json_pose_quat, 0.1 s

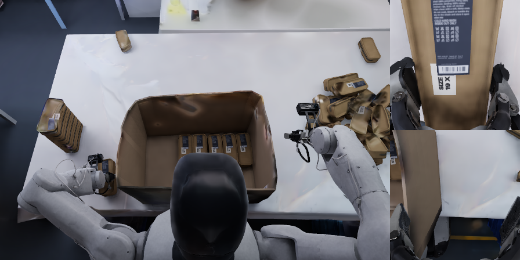R 399 -400 439, 49 0 -87, 1 -100 0, 119. L 350 474 44, 33 6 -94, 19 -98 0, 87. Camera -15 12 1351, 44 0 -90, -1 -100 0
{"right": {"position": [0.399, -0.400, 0.439], "rotation": [0.000, -0.967, -0.003, -0.255], "gripper": 0.119}, "left": {"position": [0.350, 0.474, 0.044], "rotation": [0.015, -0.980, -0.094, -0.172], "gripper": 0.087}}

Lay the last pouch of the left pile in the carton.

{"right": {"gripper": 0.120}, "left": {"position": [0.351, 0.475, 0.066], "rotation": [0.016, -0.980, -0.094, -0.174], "gripper": 0.060}}
